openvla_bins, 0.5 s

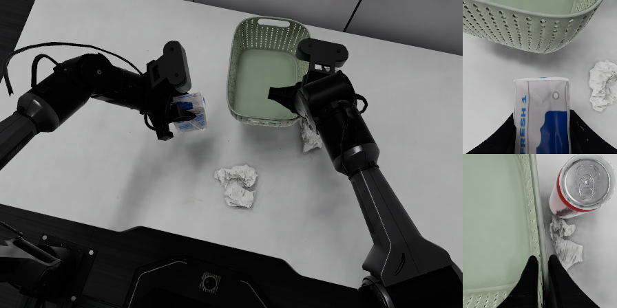R 140 -102 713, 6 -14 99, 98 21 -3, 3. L -83 -89 714, 59 11 80, 19 94 -27, 31. Camera 847, 0 -26 -97

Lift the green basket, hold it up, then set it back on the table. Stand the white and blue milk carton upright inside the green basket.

126 130 139 128 125 117 0 128 125 116 128 128 128 0
